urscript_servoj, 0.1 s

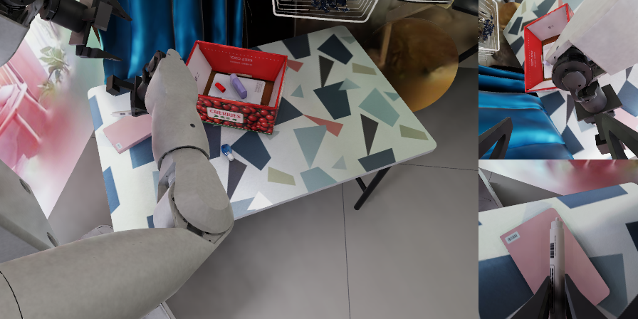R joints -52 1 84 64 3 2 72, 415 303 87, -44 37 -82, 53 84 9, 14. L joints -9 29 12 -141 -49 45 84, 440 275 348, 66 -20 -72, -70 -50 -50, 89. Camera 261 -376 869, 32 41 -86, 79 -61 0
servoj([-0.9137, 0.0171, 1.4612, 1.1136, 0.0459, 0.0339, 1.2540]) # right
rq_move(214) # right
servoj([-0.1521, 0.4982, 0.2044, -2.4540, -0.8493, 0.7803, 1.4740]) # left
rq_move(3) # left

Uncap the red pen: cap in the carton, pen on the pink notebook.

servoj([-0.8861, 0.0451, 1.4937, 1.0447, 0.0777, 0.1546, 1.2136]) # right
rq_move(255) # right
servoj([-0.1469, 0.4875, 0.2065, -2.4545, -0.8633, 0.7630, 1.4914]) # left
rq_move(0) # left
